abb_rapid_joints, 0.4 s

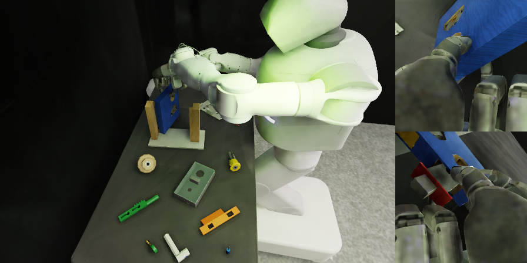R joints 14 -29 86 101 -107 25 -9, 510 -206 175, 34 69 -64, -90 44 0, 31, tips -51 -70 199, -48 -108 198, -29 -73 101, -9 -76 96, 11 -84 87. L joints 98 -4 -10 63 -91 34 -23, 549 -110 203, 14 13 -98, 93 -37 8, 26, tips -44 79 195, -45 115 195, -23 80 98, -2 81 92, 15 86 84. Camera 364 727 826, 4 -70 -72, -100 -5 0
T_ROB_R: MoveAbsJ [14.2,-29.2,86.2,100.5,-106.7,24.7,-8.9], vmax, fine, tool0;
T_ROB_R: g_MoveTo 31.1;
T_ROB_R: Set_thumb [-51.4,-70.1,199.2];
T_ROB_R: Set_index [-48.2,-108.1,197.6];
T_ROB_R: Set_middle [-29.1,-73.4,100.8];
T_ROB_R: Set_ring [-8.9,-76.5,95.9];
T_ROB_R: Set_little [10.5,-84.5,87.0];
T_ROB_L: MoveAbsJ [97.6,-3.5,-9.5,63.3,-91.3,33.8,-23.4], vmax, fine, tool0;
T_ROB_L: g_MoveTo 25.8;
T_ROB_L: Set_thumb [-44.4,79.1,194.9];
T_ROB_L: Set_index [-44.9,114.9,194.9];
T_ROB_L: Set_middle [-23.1,79.9,98.1];
T_ROB_L: Set_ring [-2.3,81.1,92.4];
T_ROB_L: Set_little [14.9,85.8,84.0];

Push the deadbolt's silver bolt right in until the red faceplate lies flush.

T_ROB_R: MoveAbsJ [12.5,-30.9,89.3,103.0,-104.5,26.6,-9.5], vmax, fine, tool0;
T_ROB_R: g_MoveTo 34.1;
T_ROB_R: Set_thumb [-51.0,-71.0,198.9];
T_ROB_R: Set_index [-48.0,-107.6,197.4];
T_ROB_L: g_MoveTo 0.0;
T_ROB_L: Set_thumb [-44.2,79.0,194.9];
T_ROB_L: Set_index [-44.8,114.6,194.8];
T_ROB_L: Set_middle [-23.1,80.0,98.0];
